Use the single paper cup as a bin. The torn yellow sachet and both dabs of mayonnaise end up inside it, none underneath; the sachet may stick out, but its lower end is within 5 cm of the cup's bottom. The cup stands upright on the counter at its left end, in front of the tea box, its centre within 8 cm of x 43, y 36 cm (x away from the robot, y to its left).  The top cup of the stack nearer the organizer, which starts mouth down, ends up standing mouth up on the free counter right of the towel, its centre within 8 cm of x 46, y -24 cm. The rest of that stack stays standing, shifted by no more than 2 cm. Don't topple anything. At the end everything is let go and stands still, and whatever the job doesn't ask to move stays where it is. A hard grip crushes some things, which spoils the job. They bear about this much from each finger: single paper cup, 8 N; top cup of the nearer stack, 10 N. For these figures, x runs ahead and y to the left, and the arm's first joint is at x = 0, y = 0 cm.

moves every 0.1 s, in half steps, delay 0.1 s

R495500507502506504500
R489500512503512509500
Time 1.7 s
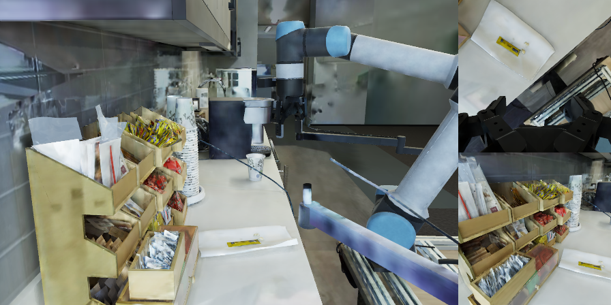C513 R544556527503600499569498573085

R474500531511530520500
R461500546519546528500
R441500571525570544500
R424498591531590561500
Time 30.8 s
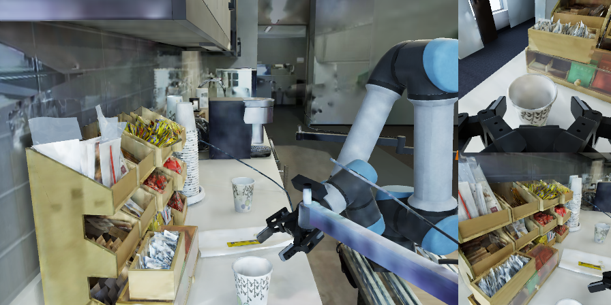C513 R523602450423552462456500590070

R520508646529514437460
R521524673533518425470
R522534703536520410479
R524538724538522400479
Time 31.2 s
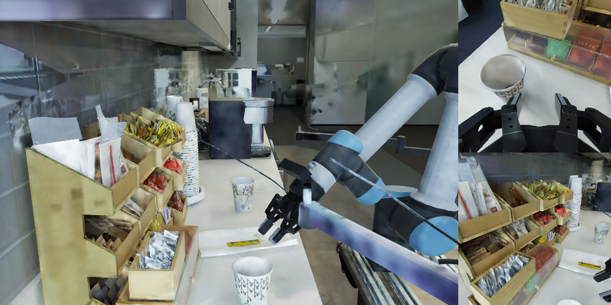C513 R524603465436572473461500592038

R528540739538524393492
R529542735533522396500
R530544726529520403500
R530554706522516423500
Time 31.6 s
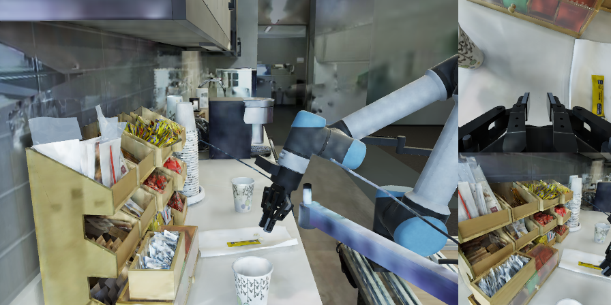C513 R526609494473596493471499596024

R525562688515512440500
R518572666510508461500
R514580651506506475500
R509572621503502485500
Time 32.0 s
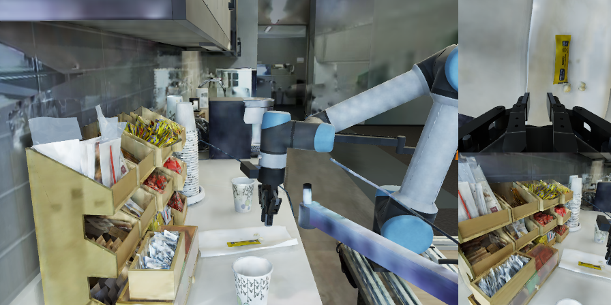C513 R528617516496600500475499597024

R508562593501502491500
R507542561
R505526535
R503516519
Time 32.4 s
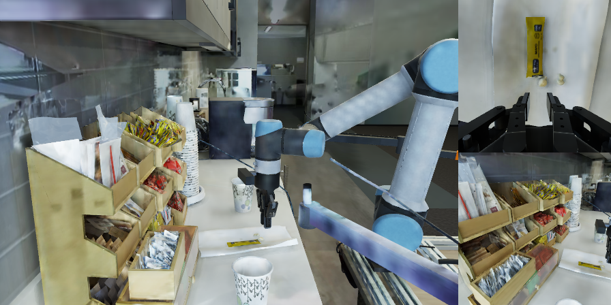C513 R529623526500600500476500597024

R503508509
R501506506
R502504504
hold
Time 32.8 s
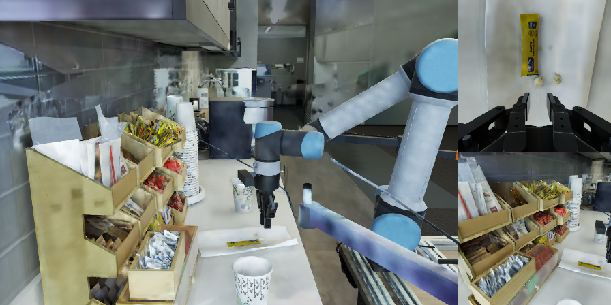C513 R529624527500600500476500597024

hold
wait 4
R497508498
R494518498500498500500
R488536496500496500500
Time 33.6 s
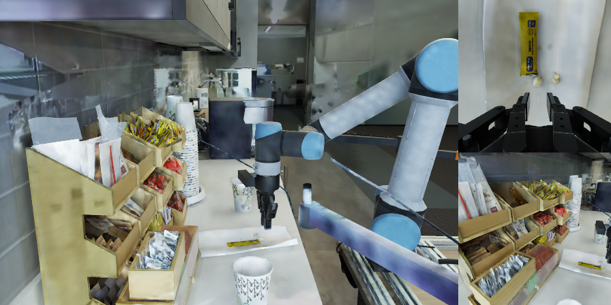C513 R529625528500600500476500597024

R485550494500494500500
R486550495
R489546495
R492538497
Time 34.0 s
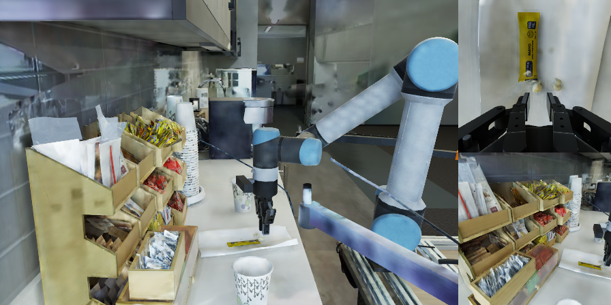C513 R528630527500600500474500597024

R497530498
R497522498
R500514497
R500508497
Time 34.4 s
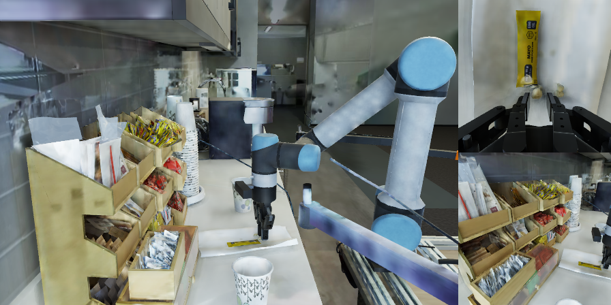C513 R527634527500600500474500597024

R500504497
R500502497500498500489
R500502497500498500489
R501500498500498500489
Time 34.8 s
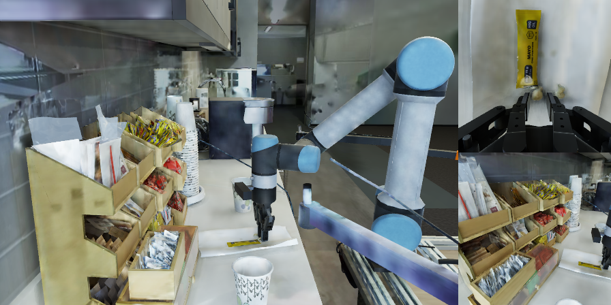C513 R527634527500600500474500596024

R500500500
R500488500
R500478500
R500454500
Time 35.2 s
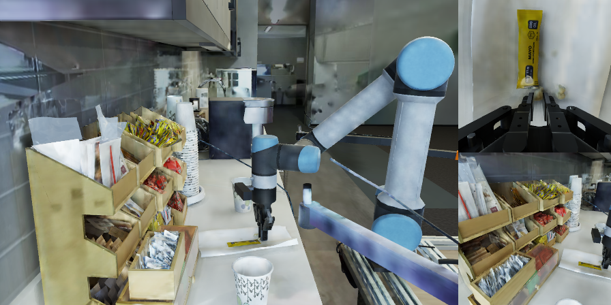C513 R527634527501600500473500596013

R499434502
R497428500
R496430502
R496448502
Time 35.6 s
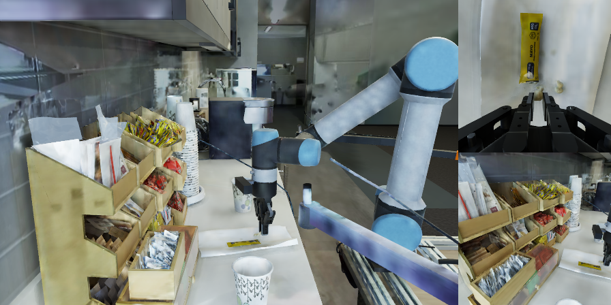C513 R528628527501600500473500596013

R496464502
R496478502
R496486502
R499490502
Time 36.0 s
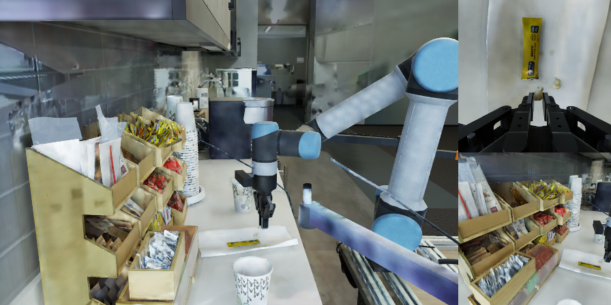C513 R527624527501600500473500596013

R499492502
R499494502
hold
hold
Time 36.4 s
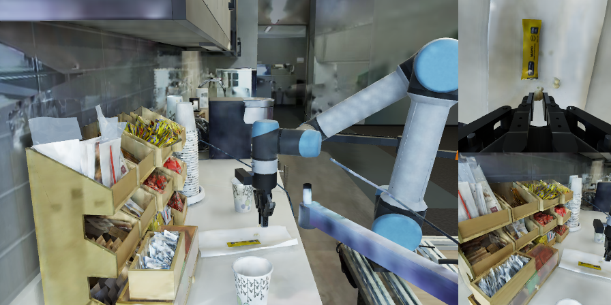C513 R527623527500600500473500596013

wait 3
R499494492
R498486482
R493464454
R490442430
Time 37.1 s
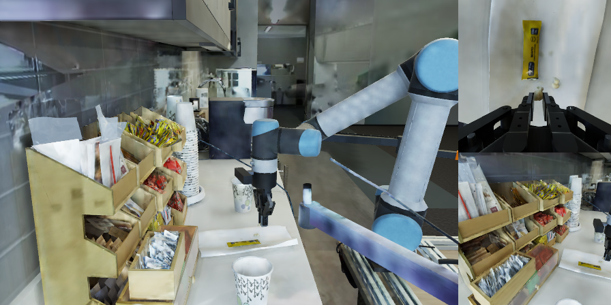C513 R527622526500600500473500596013

R483418391
R479402359
R475400326
R474404304
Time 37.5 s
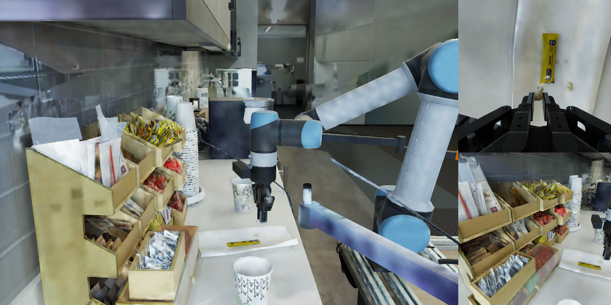C513 R525612513500600500473500596013

R472424285
R471444272
R471466265
R471484262
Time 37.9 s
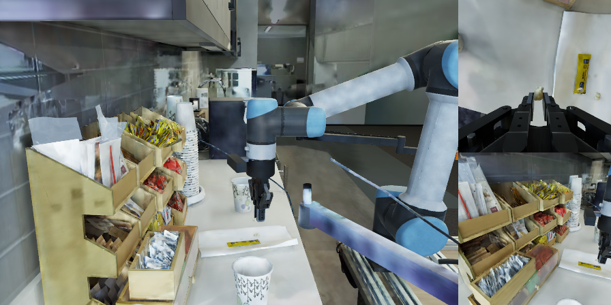C513 R521603488500600500473500596013

R471496262
R471504262
R473506284
R476508303
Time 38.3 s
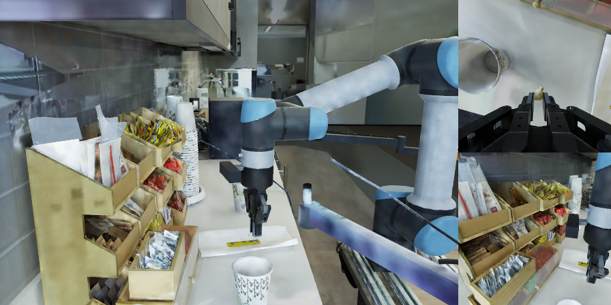C513 R516602460500600500473500596013

R484508345
R489508383
R495506423
R498506454
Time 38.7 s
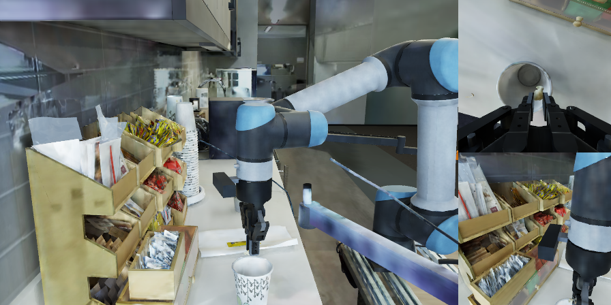C513 R514602442500600500473500596013

R498506474
R500506486
R501504491
R502504494
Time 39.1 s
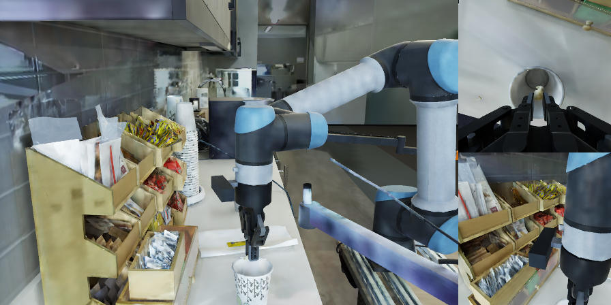C513 R514603439500600500473500596013

R502502497
hold
hold
hold
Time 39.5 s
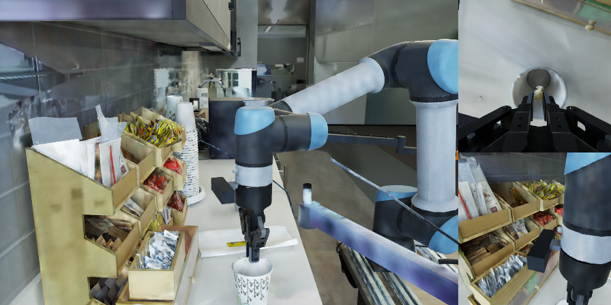C513 R514603439500600500473500596013

hold
R500514503
R500526503
R499552502
R499572502
R499576502
R500574503
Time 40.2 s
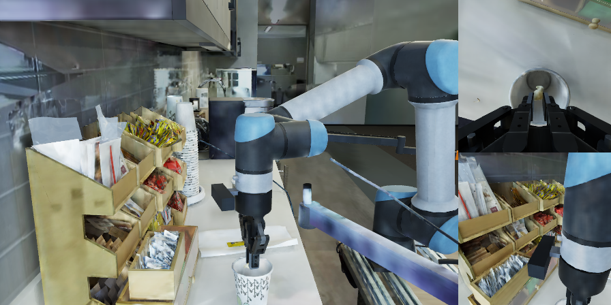C513 R514609439500600500473500596013

R500556503
R500538503
R500522503500500500507
R500512503500500500507
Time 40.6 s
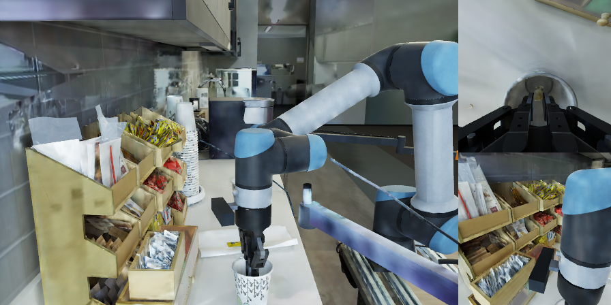C513 R514614439500600500473500596013

R500508503500500500507
R500506503500500500507
hold
hold
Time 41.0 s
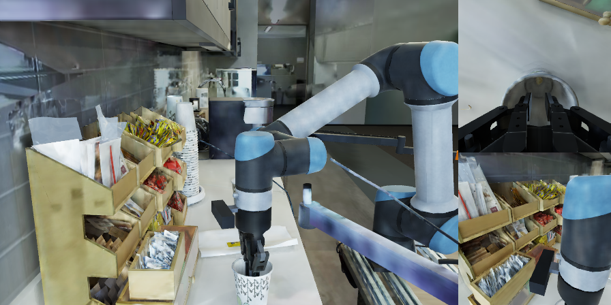C513 R514616439500600500473500596020

hold
hold
hold
R501486498
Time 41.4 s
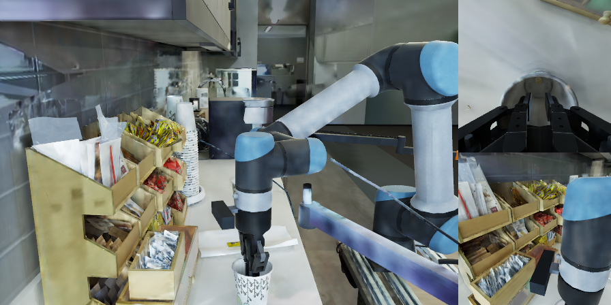C513 R514616439500600500473500596020

R501474498
R501438498
R498406499
R499392509
R501388520499496502500
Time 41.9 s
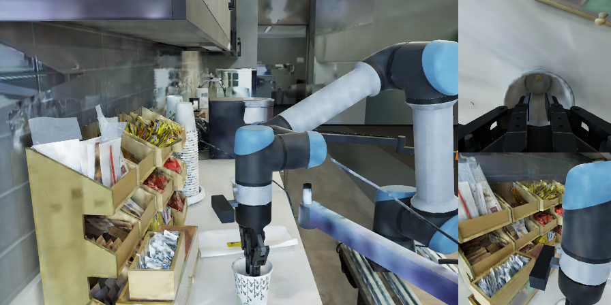C513 R514610439501600501473500596020

R505420559499488502506
R508450593499480502506
R515480640499470502506
R519504676499462502506
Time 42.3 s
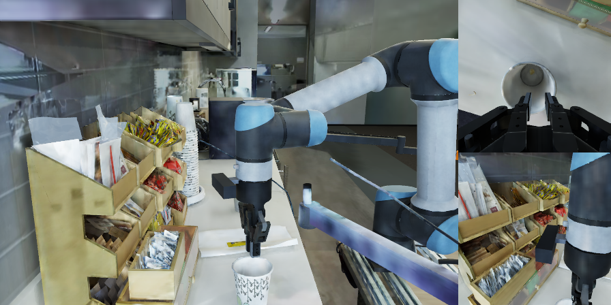C513 R515602445501600500469500595022

R522518703499458502500
R525526720499454502500
R526528728499452502500
R528530732500450503500
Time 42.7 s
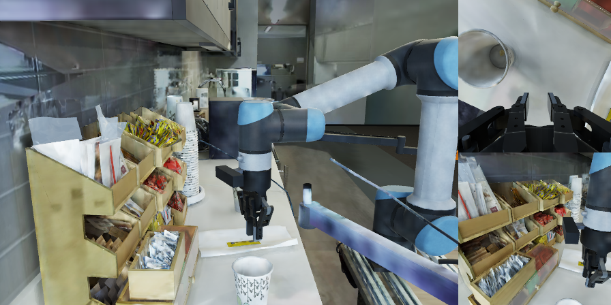C513 R517604472501600500451500587026

R530532730500452503500
R529534728502452501500
R528538712502458501500
R524542697500464500500
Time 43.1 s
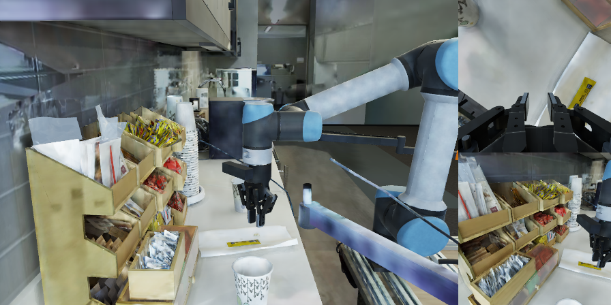C513 R520608499500600500435500576026

R522552681500470500500
R520562670500478500500
R519570655499484502500
R516576641500490503500
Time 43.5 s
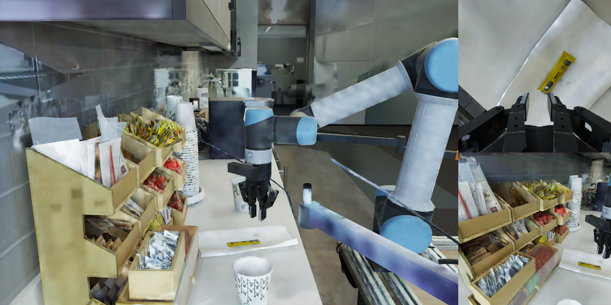C513 R522615521500600500426500568026

R514568612502494501500
R511558586
R508538555
R504524532
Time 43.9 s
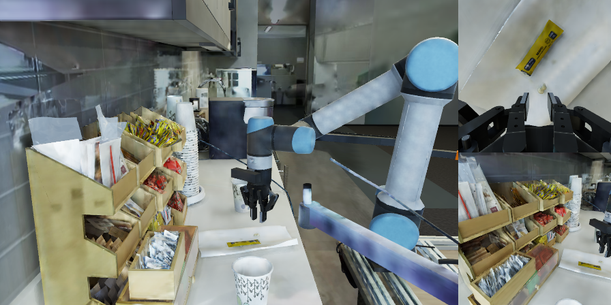C513 R524623534500600500425500566026

R503512517
R501506508
R502502504
hold
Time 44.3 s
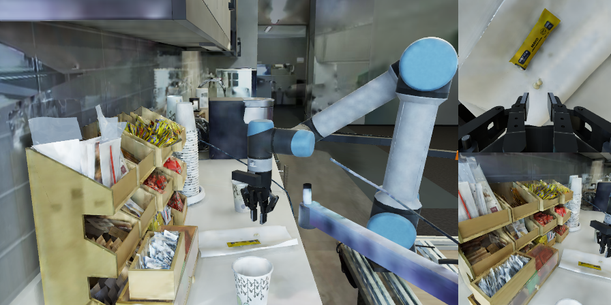C513 R524624536500600500425500566026

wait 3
R497510498
R495520497
R491538491499502502500
R489552488
R492552487
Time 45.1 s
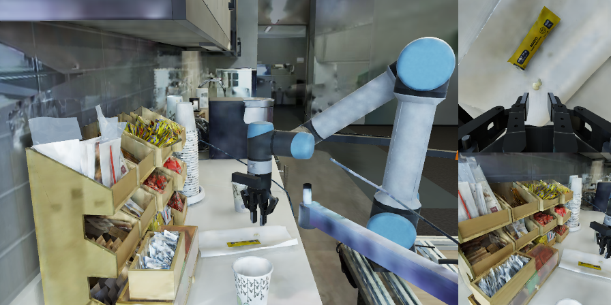C513 R524627536500600501425499566026

R494546488
R496538492
R497532493
R499522494
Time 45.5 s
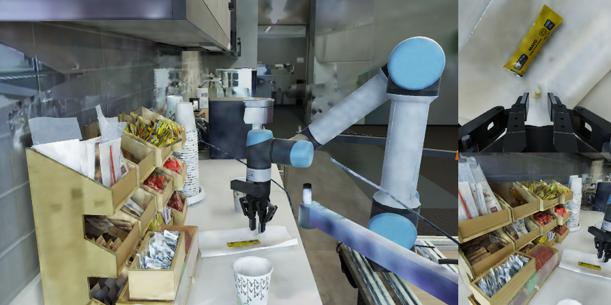C513 R523633535499600500425499566026

R498514496
R498508496
R498504496
R500502497
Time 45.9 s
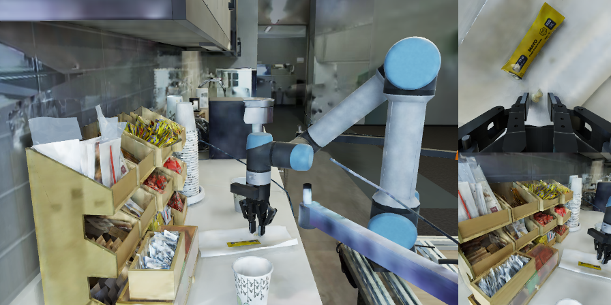C513 R523634535499600500425499566026

R500502497
hold
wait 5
R500500500500502500487
R500500500500502500487
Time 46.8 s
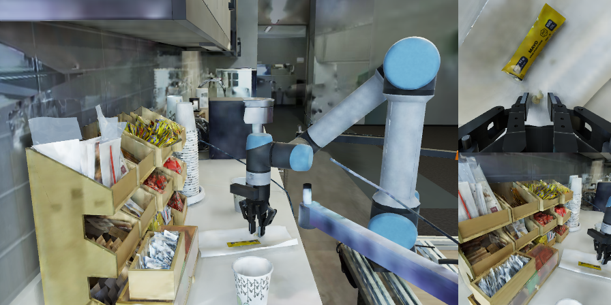C513 R523634534499600500425500566026

R500500500500502500487
hold
R500488500
R500478500
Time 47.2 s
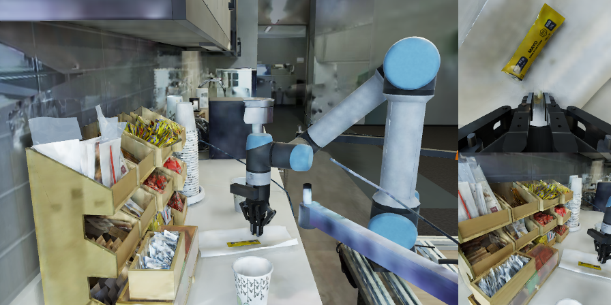C513 R523634534499600500426500567013

R500454500
R499432502
R497428500
R497430500
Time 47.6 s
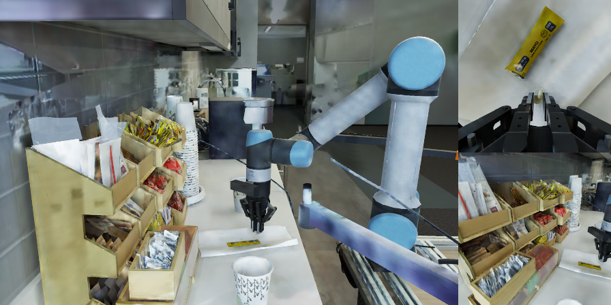C513 R523631534500600500426500567013

R497448500
R497464500
R497478500
R496486502
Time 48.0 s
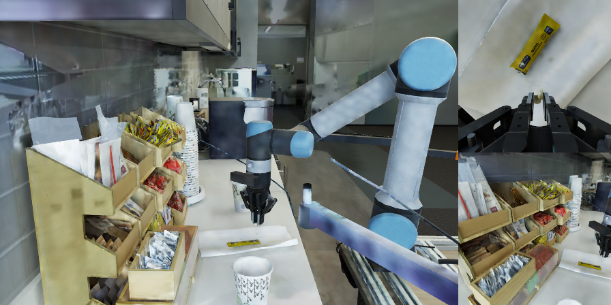C513 R523624534500600500426500567013

R496490502
R499496502
R499500502
hold
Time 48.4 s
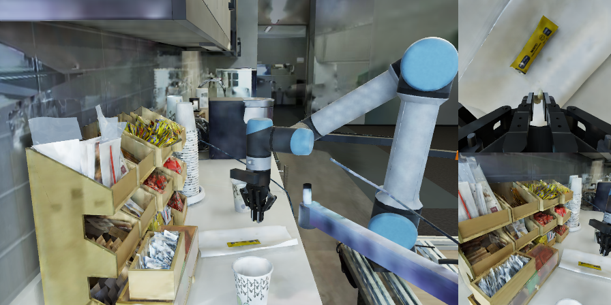C513 R523623534499600500426500567013

hold
hold
hold
R503504500
R503504500
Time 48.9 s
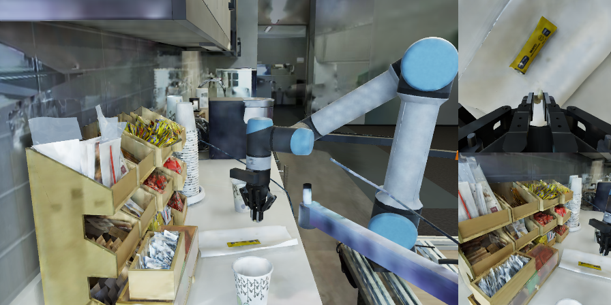C513 R523623534499600500426499567013

R503504500
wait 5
R498490489
R498482479
R494456449
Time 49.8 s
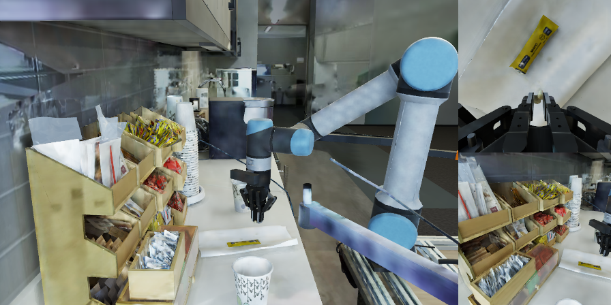C513 R523623534500600500426500567013

R491430423
R486406380
R484388345
R481390311500502500500
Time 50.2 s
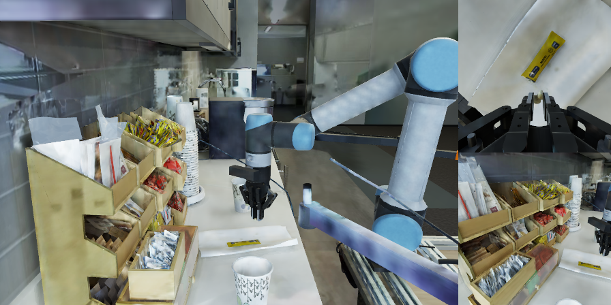C513 R522617526500600500426500567013

R479398288
R479422271502506501500
R480442259502506501500
R477464253502508501500
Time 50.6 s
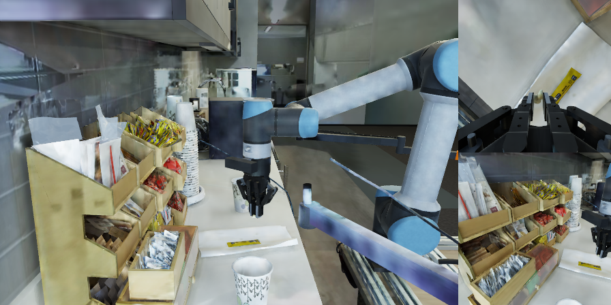C513 R519605498500600500427500568013

R478480248500510500500
R479490247500510500500
R479496247500510500500
R482500268499508502500
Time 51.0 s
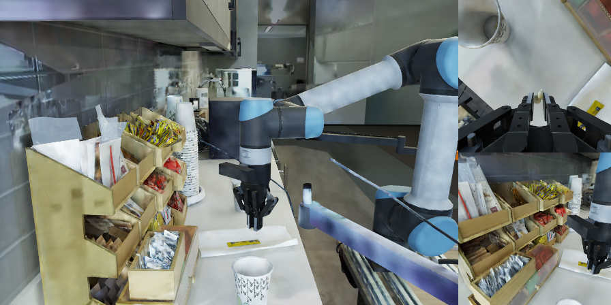C513 R517602469501600500429500571013

R483500286499508502500
R487500333499506502500
R490500371
R493498415
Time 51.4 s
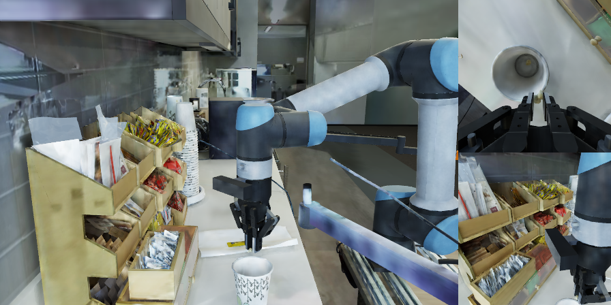C513 R515603447500600500431500573013

R495498448
R498498472
R499498484
R499496492
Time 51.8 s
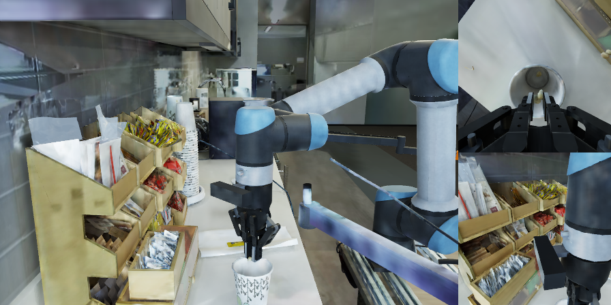C513 R514603440500600500432500573013

R499496494
R499496494
R500498497
hold
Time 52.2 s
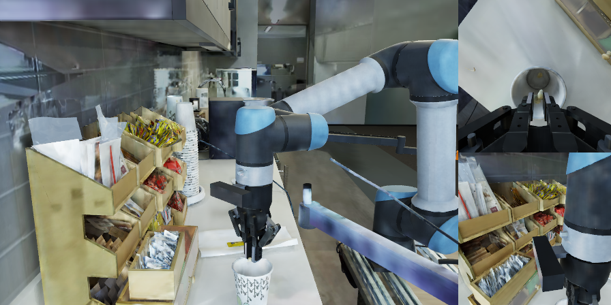C513 R514603439500600500432500573013

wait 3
R500514500
R500528500
R500552500
R502574501
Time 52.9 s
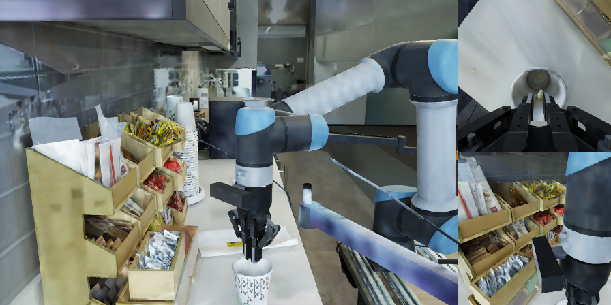C513 R514604439500600500432500573013

R502578501
R502576501
R503556502
R503538502
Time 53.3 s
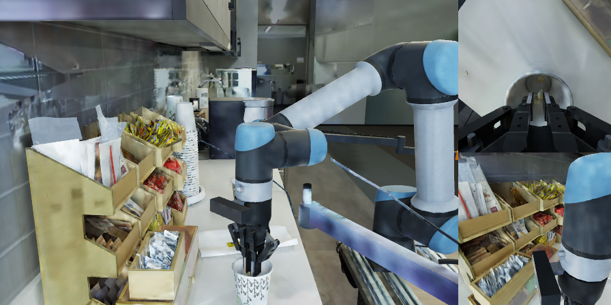C513 R514613439500600500432500573013

R503522502501500498506
R503514502501500498506
R502508501501500498506
R502506501500500500506
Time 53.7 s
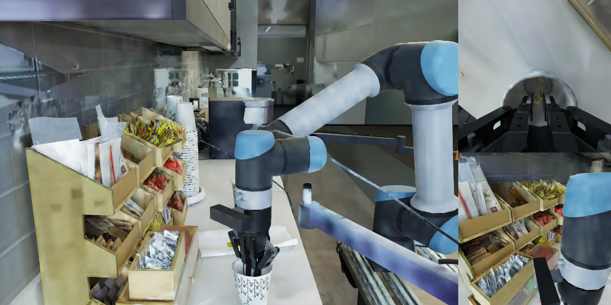C513 R514615439500600500432500573018

hold
hold
hold
hold
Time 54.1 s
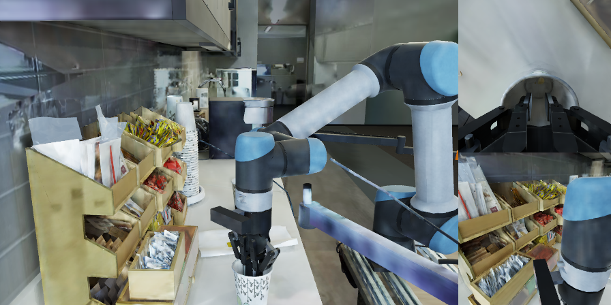C513 R514616439500600500432500573019

hold
R500496500
R500496500
R500496500
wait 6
R500488500
R500476500
R498444499
R497412500
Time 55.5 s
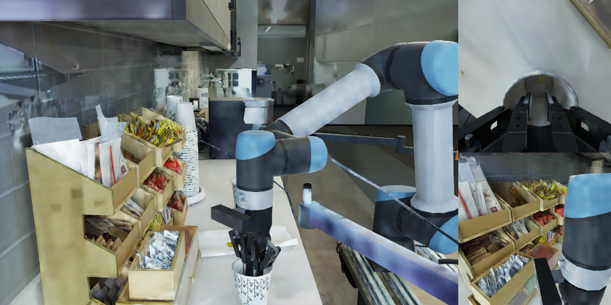C513 R515614439500600500432500573019

R496400509500502500500
R496396519500506500500
R495426553500514500500
R494458586500522500500
